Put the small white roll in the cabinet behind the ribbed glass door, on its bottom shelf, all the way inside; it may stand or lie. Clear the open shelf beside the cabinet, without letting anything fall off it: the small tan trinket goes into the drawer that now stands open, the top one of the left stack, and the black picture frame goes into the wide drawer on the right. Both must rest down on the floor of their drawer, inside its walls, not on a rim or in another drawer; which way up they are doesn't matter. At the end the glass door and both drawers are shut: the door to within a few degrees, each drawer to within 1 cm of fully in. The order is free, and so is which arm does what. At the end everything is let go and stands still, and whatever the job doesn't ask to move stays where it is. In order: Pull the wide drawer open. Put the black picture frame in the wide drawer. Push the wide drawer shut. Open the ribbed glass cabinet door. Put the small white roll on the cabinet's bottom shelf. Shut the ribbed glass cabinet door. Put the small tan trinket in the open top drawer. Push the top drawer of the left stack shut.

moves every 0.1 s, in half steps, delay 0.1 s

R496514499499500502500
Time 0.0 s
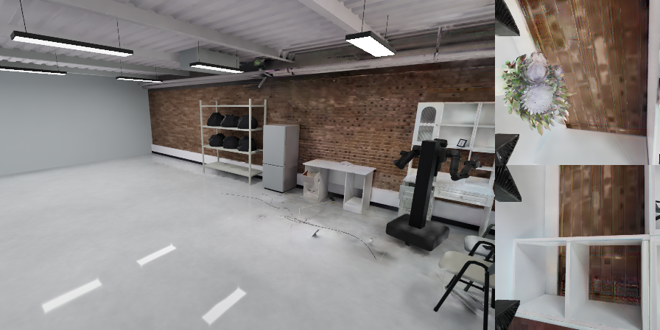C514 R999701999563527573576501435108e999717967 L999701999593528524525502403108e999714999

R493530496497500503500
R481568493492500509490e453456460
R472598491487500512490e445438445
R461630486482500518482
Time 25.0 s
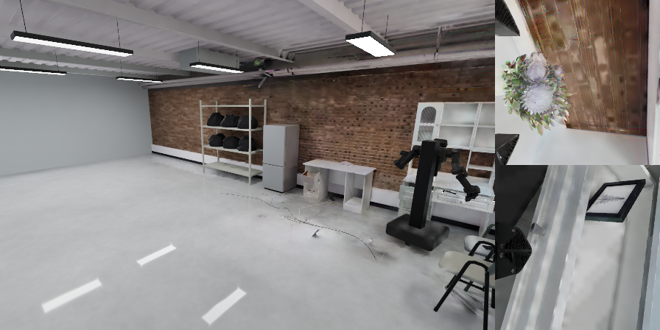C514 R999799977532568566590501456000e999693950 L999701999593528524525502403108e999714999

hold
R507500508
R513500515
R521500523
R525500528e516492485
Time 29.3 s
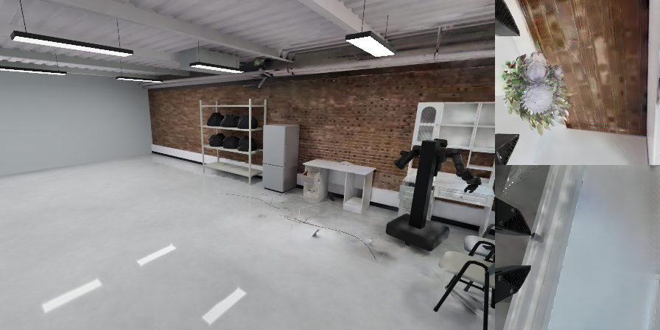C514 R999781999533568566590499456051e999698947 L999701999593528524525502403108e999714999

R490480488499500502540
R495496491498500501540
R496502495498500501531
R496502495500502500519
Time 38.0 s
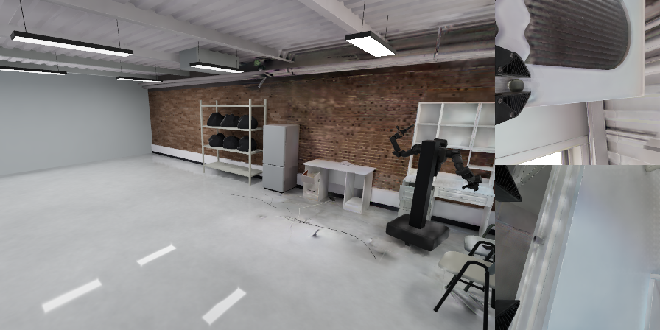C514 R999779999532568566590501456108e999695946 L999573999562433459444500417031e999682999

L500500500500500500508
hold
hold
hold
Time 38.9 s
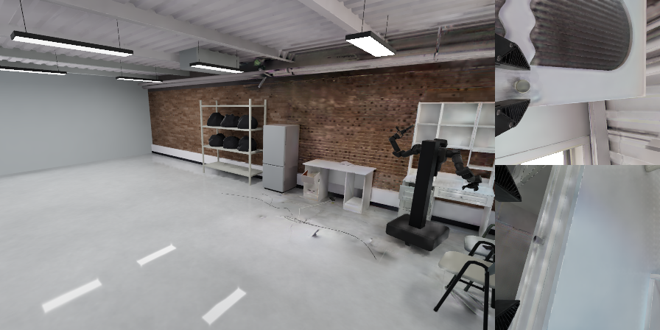C514 R999779999532568566590501456108e999695946 L999578999563434458444500417038e999685999

L459598537499492498500e481560470
L480624533499486504500
L491632526499486504500
L497632520501484504500
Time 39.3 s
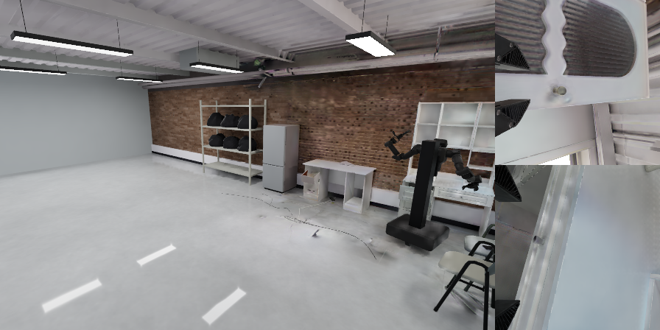C514 R999779999532568566590501456108e999695946 L999601999566435462450500413038e999698999

L507636517501484504500
L509636516500484506500e446600386
L517640514501484510500e441584382
L523644514500484515500
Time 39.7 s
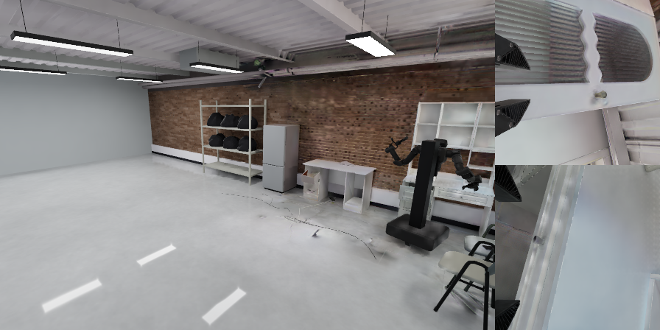C514 R999779999532568566590501456108e999695946 L999628999571437468461502408038e999715999

L530642504501484516500
L535636498501484516500
L541634492501486518510
L546632487502486520510e470522398
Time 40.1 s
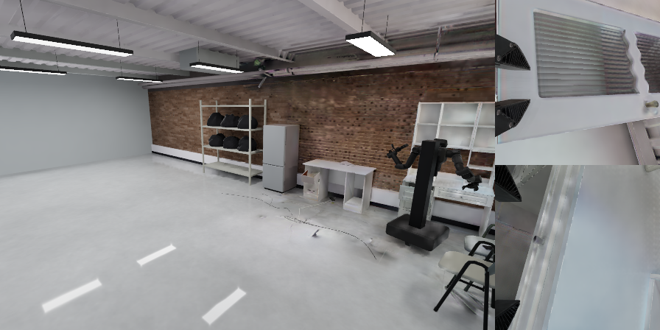C514 R999779999532568566590501456108e999695946 L999656999582447477472500404040e999725999

L551628481502484522514e464512396
L556630478501484527509
L563624471501486527512
L563618467503488524509e481496414
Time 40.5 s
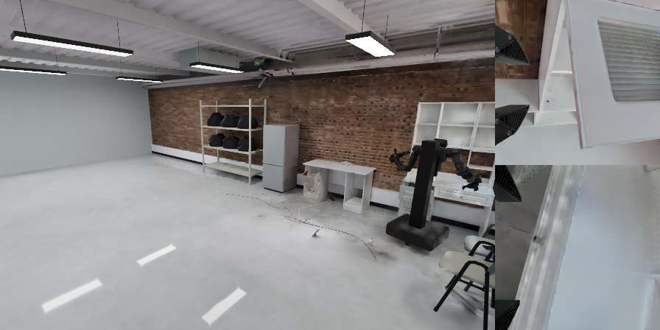C514 R999779999532568566590501456108e999695946 L999685999593465487486499401057e999726999

L566614462502488522513e432472416
L569618459501490525509
L573618450498492523509
L577612449499492519506e447466459
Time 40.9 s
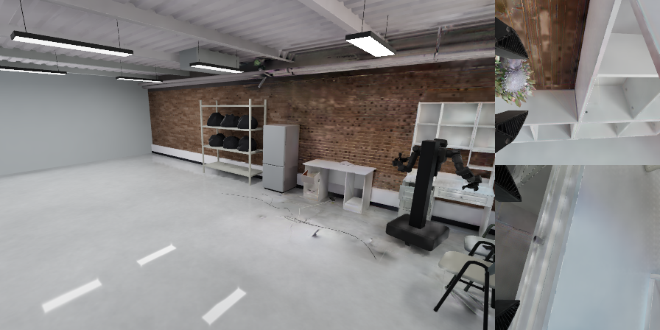C514 R999779999532568566590501456108e999695946 L999705999598479495495501400067e999723999

L577610442499496519505e460472470
L580606439497498520500
L585596440498498515500
L587590439497498511500e498498492
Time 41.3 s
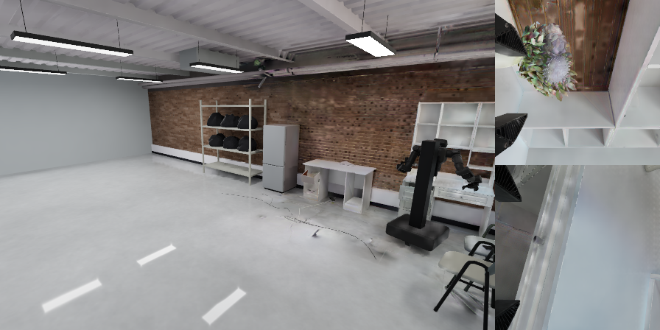C514 R999779999532568566590501456108e999695946 L999726999600492499499501400072e999720999

L585588436497498511500e502500499
L586590431500500513500
L589588435499500511500
L590582438496498509500e523516514
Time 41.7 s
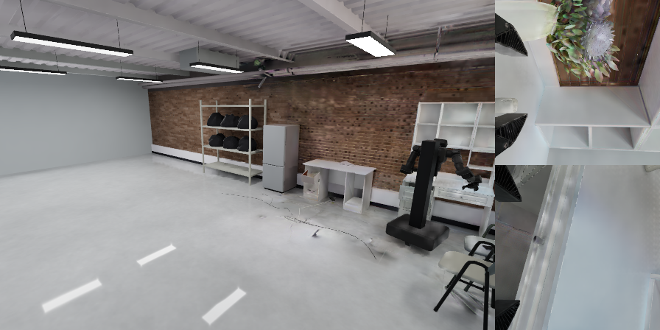C514 R999779999532568566590501456108e999695946 L999747999600502502502501400072e999721999

L581574443498498509500e517514522
L572566446498502509500
L551544462500502506500
L534526480e500506529
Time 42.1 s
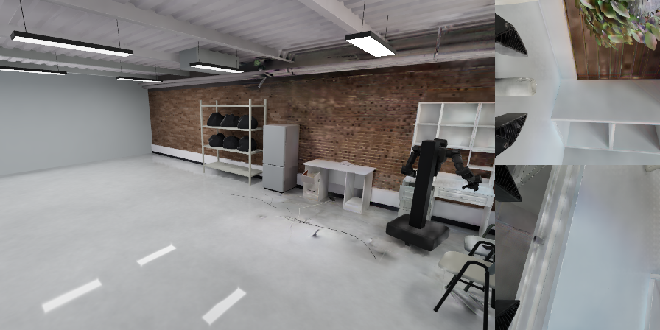C514 R999779999532568566590501456108e999695946 L999759999600508502502500400072e999723999

L515512494e490502530
L504506493
L503498497
hold
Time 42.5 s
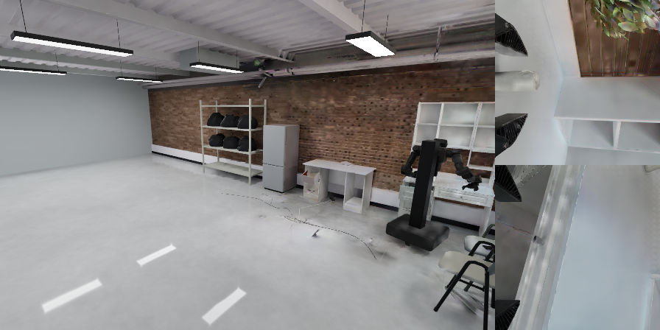C514 R999779999532568566590501456108e999695946 L999760999600508502502501400072e999724999

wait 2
L509506504498498501500
L518512505
L535526505e515512544
L548536507e524516560
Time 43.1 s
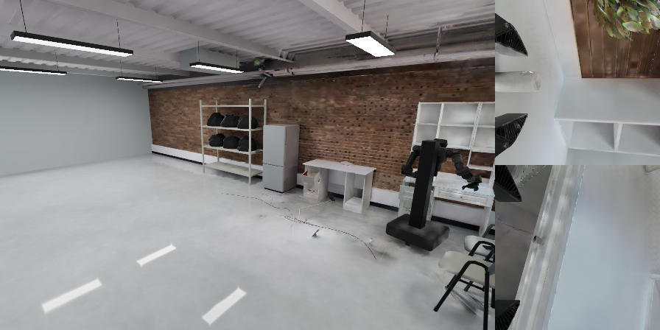C514 R999779999532568566590501456108e999695946 L999764999600508504504500400072e999726999

L551536504501502502493
L553528503501500502492
L553520503500500500491e536512544
L554514501499500498495e532508553
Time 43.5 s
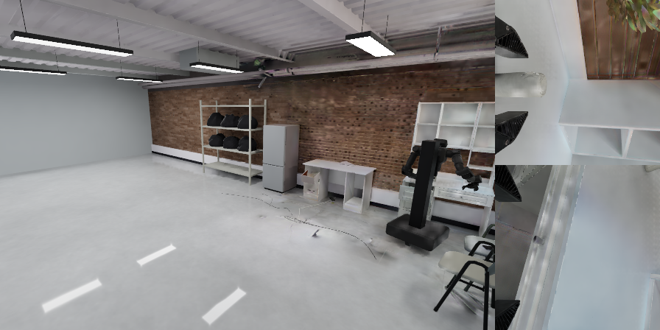C514 R999779999532568566590501456108e999695946 L999769999599509505505499400065e999728999

L541512498
L532506497
L515504502500500500460e507500523
L506500500500500500460e497498520
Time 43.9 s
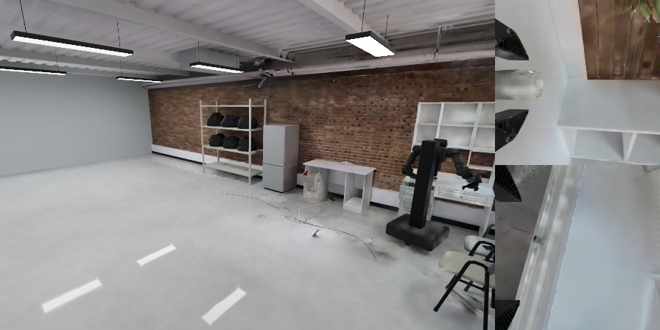C514 R999779999532568566590501456108e999695946 L999770999600508504504499400054e999729999

L499502498501502502460
L499502498501502502465
L498500501500500500473
L500500500500500500473
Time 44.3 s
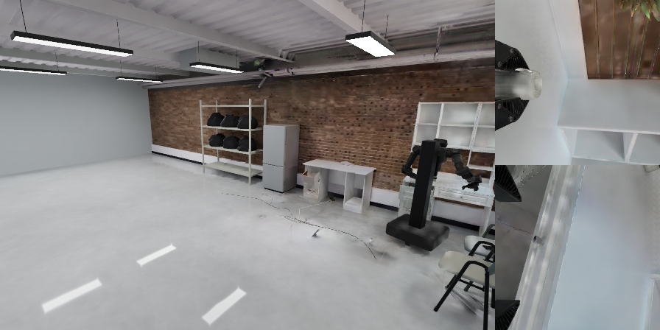C514 R999779999532568566590501456108e999695946 L999770999600509503504500400028e999729999

L500502500500500500473
L500490500
L500476500
L498466501
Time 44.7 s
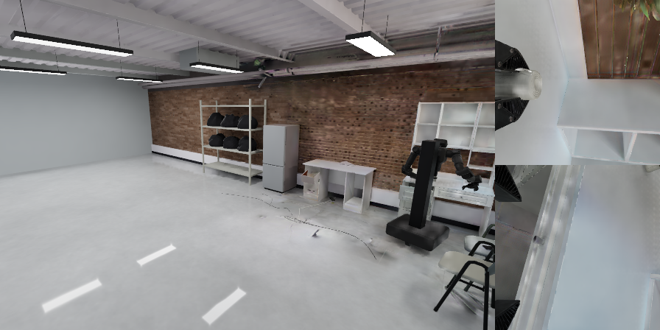C514 R999779999532568566590501456108e999695946 L999768999600509503503500400028e999729999

L499466502e473490531
L499480502e482492530
L501494496
hold
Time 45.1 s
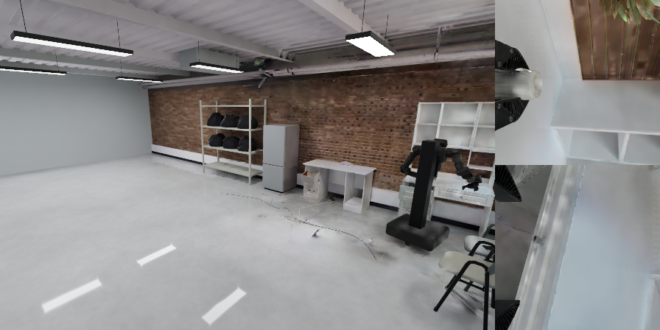C514 R999779999532568566590501456108e999695946 L999765999600509504504500400028e999728999

hold
hold
L499484496
L495470491499498496490
L489434476499498490490
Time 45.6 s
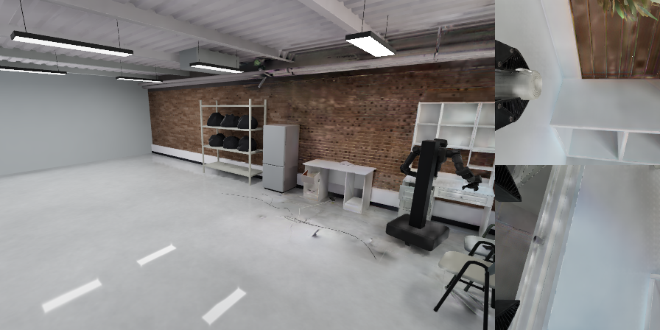C514 R999779999532568566590501456108e999695946 L999760999600507504504499400028e999727999

L484410467499496488490e455486496
L483382461499494484490e448482494
L480372452501496481490
L476364461501492481490
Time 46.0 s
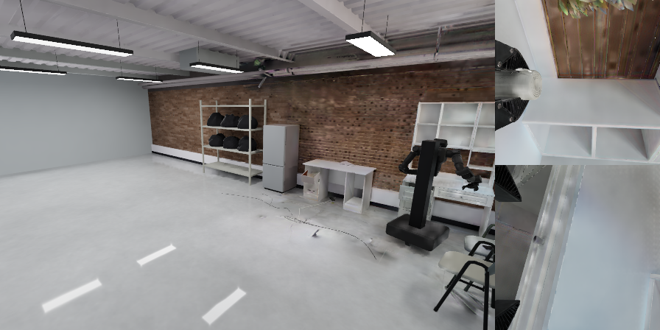C514 R999779999532568566590501456108e999695946 L999739999600497508508499400028e999724999

L474362474503490480490
L472358491505486480490
L473360506507482479490
L471360521508480479490
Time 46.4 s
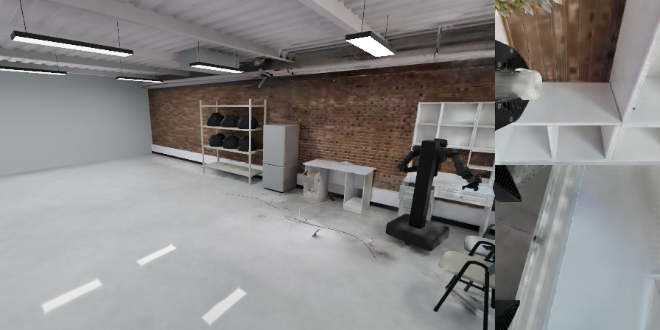C514 R999779999532568566590501456108e999695946 L999710999597482518518500402028e999722999

L470364534508478479490e493496504
L468366549510476478490e502500514
L468368555513474480490
L468372568513472480490
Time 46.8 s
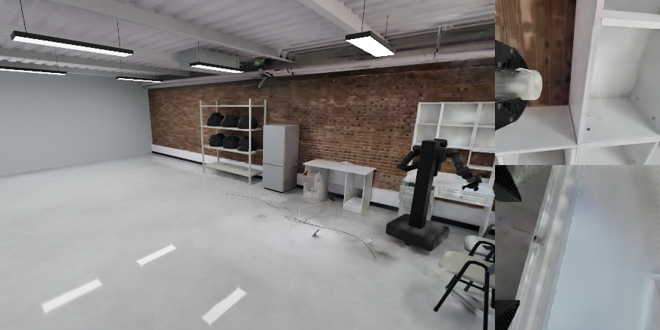C514 R999779999532568566590501456108e999695946 L999684999589467532535503406028e999722999

L469372572513472480490
L467374574515470479490e545518539
L465370575514470477490e552516551
L471372573515472481490
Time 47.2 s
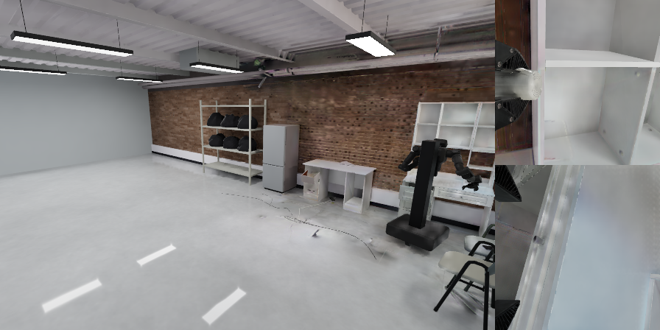C514 R999779999532568566590501456108e999695946 L999660999575453546555505416028e999726999

L470372577513470482490
L483382590506472486490
L496392601500474492490e616498585
L516410612490476501490e631480601
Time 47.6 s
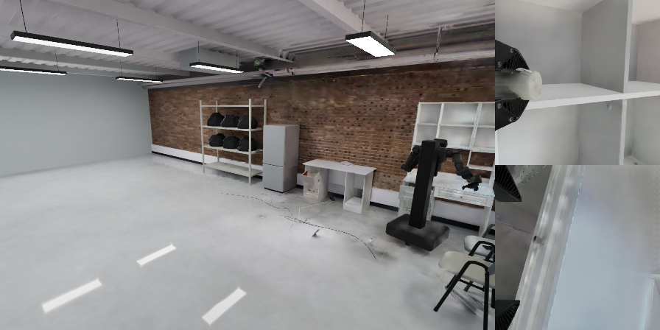C514 R999779999532568566590501456108e999695946 L999639999561446558570502429028e999727999

L536426617484480511490
L552450620474486518490
L560466622466488520490
L566476618465490523490e642398573
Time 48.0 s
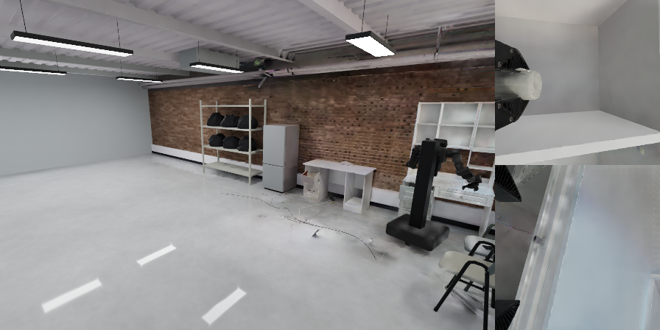C514 R999779999532568566590501456108e999695946 L999632999560469573577501437028e999717999

L569480617464492525490e621378571
L555488605469494522490
L549494584472496519490
L532512551479498514490
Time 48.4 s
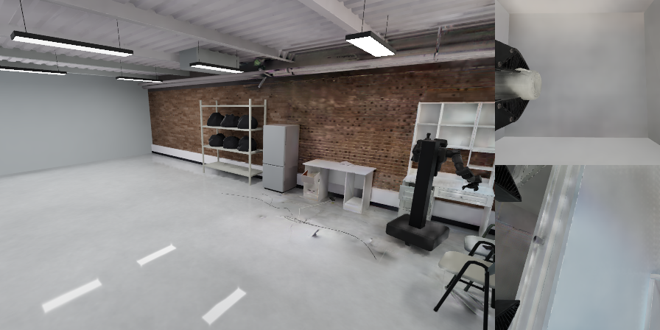C514 R999779999532568566590501456108e999695946 L999633999560498580580501440028e999699999

L515518525486498508490
L508526512489498505490
L506524507493500504490e488494516
L500518506e477500521
